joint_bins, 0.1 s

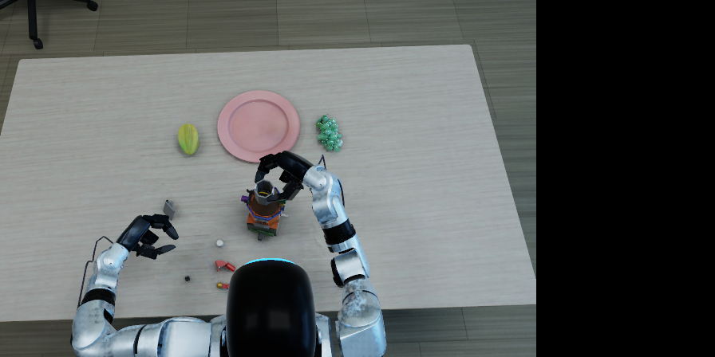R joints -58 -17 12 7 -24 31 46, 325 9 210, -47 84 -25, 87 49 0, 42, tips -52 58 120, -52 107 128, -62 41 42. L joints -10 70 -20 21 -39 -26 -22, 227 230 139, -20 -86 -47, 98 -21 -2, 12, tips 5 78 130, 4 94 126, 45 43 58. Camera -10 0 1082, 38 0 -92, -4 -100 -1

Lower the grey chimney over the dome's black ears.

130 129 129 122 125 135 126 0 128 128 128 128 128 128 128 128 128 128 128 128 128 128 128 128 47 128 128 128 128 128 128 128 128 128
